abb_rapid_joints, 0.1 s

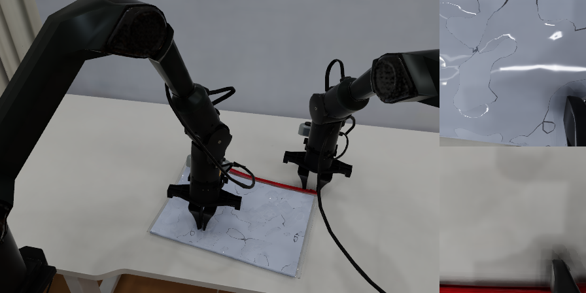R joints 24 152 -103 -2 40 32, 440 -117 13, 8 2 -100, -11 -99 -3, 22. L joints -36 137 -68 7 29 -43, 276 102 21, -8 6 -99, 0 -100 -6, 0. Camera -227 -35 635, 77 15 -62, 20 -98 0
T_ROB_R: MoveAbsJ [23.7,152.0,-103.0,-1.7,40.0,32.2], vmax, fine, tool0;
T_ROB_R: g_MoveTo 22.3;
T_ROB_L: MoveAbsJ [-36.3,137.0,-68.5,6.6,29.1,-43.0], vmax, fine, tool0;
T_ROB_L: g_MoveTo 0.0;

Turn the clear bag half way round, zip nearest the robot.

T_ROB_R: MoveAbsJ [21.4,151.8,-97.5,-1.6,38.6,29.5], vmax, fine, tool0;
T_ROB_R: g_MoveTo 23.4;
T_ROB_L: MoveAbsJ [-35.7,138.0,-68.4,7.7,26.9,-42.5], vmax, fine, tool0;
